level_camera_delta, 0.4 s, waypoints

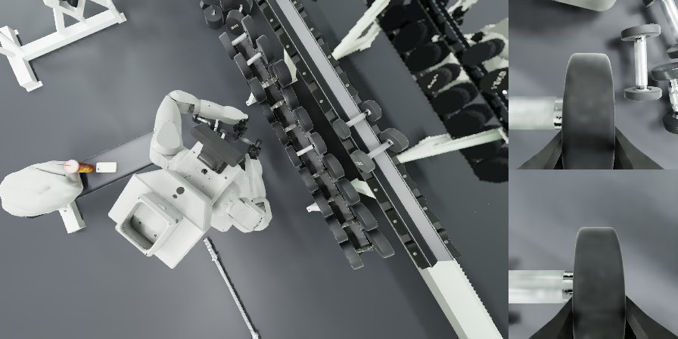R 64 1382 336, 20 82 53, 87 10 -49, 34. L -85 1360 446, -24 95 -21, -87 -11 48, 34. Base. Camera 1708, 4 99 10, 100 -4 0

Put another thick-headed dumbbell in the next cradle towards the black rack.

R491360519519488499466 L480345498519488499466 B500500500
